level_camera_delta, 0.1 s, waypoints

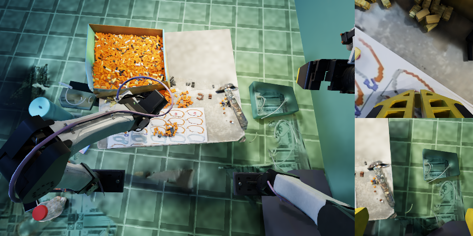R 353 407 211, 1 87 49, 100 0 -3, 94. L -169 705 200, -27 90 34, 78 0 62, 5. Camera 725, -1 97 25, 100 1 0

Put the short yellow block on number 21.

R500500500 L500501500499500500513
